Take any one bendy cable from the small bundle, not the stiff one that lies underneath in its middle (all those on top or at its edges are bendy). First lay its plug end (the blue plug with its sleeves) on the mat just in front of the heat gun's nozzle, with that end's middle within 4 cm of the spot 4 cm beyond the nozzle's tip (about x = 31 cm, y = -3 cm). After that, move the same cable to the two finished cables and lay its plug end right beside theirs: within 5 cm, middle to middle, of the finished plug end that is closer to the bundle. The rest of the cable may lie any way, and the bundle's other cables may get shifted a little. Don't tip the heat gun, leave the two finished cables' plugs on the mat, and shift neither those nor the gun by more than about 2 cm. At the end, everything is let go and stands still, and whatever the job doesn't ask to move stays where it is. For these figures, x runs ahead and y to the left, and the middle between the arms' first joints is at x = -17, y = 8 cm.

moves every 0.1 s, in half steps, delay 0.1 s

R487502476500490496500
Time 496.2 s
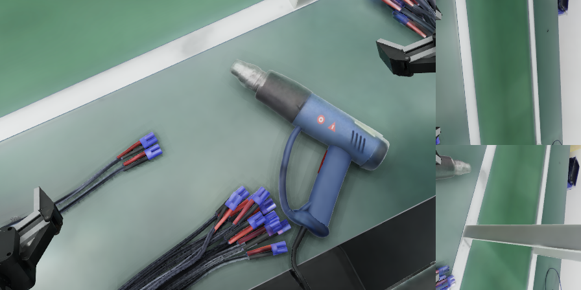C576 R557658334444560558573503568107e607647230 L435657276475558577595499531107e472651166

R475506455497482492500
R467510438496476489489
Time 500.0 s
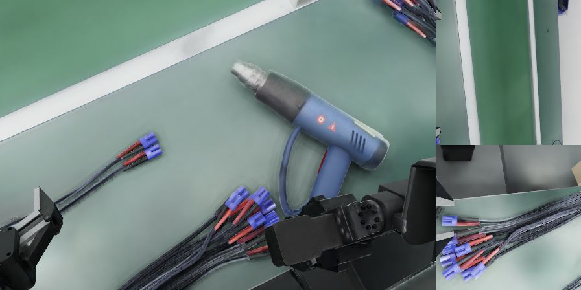C576 R525692263457590488473500596030e624634264 L435657276475558577595499531107e472651166

hold
R492518498501502494500
R485538495502502490500
R477546492502500490500
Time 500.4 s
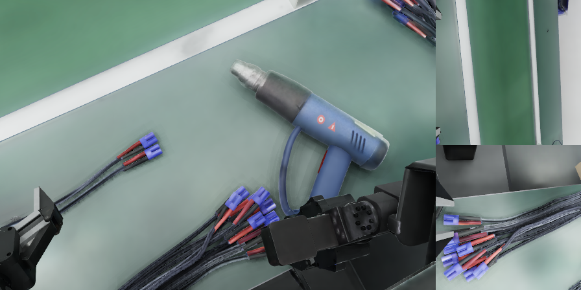C576 R524695263460591489474500597030e621636264 L435657276475558577595499531107e472651166

R479550492503500488500
R483546494502500492500
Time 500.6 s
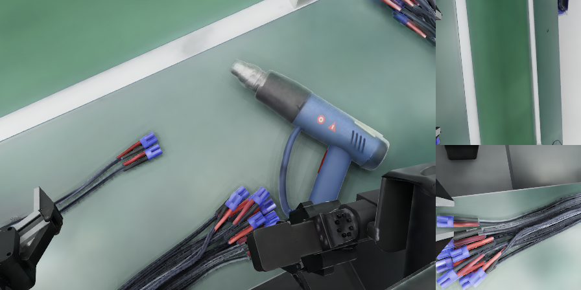C576 R522700262464593490474500597030e617639265 L435657276475558577595499531107e472651166

R485540495
R492534498
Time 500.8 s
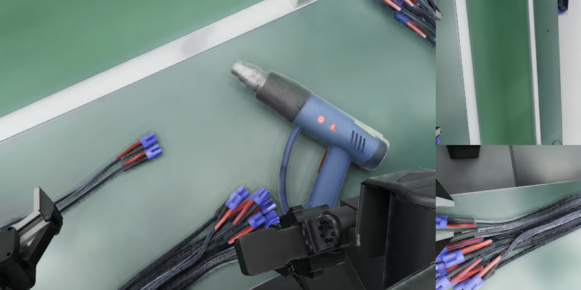C576 R521704262466593491474500597030e614641265 L435657276475558577595499531107e472651166

R495528496
R498522495
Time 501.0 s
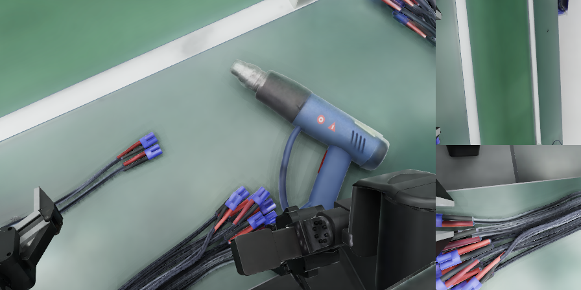C576 R520707262466593491474500596030e614641264 L435657276475558577595499531107e472651166

R497516496e500506482
R499508497500500500471e501504485
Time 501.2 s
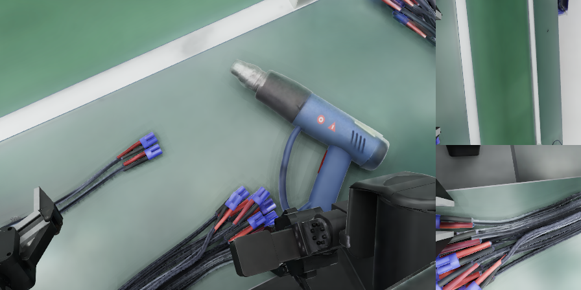C576 R520709262466593491474500596030e614641263 L435657276475558577595499531107e472651166

R500504496500500500471
R499500497499500502482
